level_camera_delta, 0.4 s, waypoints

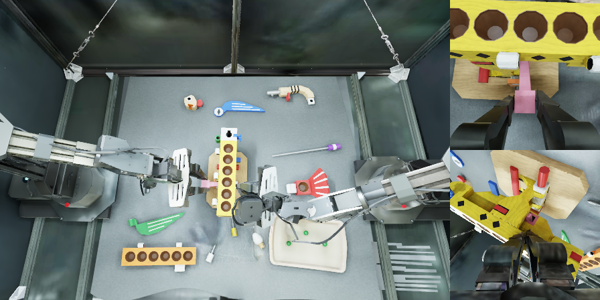R 37 704 132, -70 62 36, -1 50 -87, 0. L -61 739 147, 50 86 -1, 0 -1 -100, 21. Camera 828, 0 95 32, 100 0 0

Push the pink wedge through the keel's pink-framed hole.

R500500500500500500500 L522495500500500497479
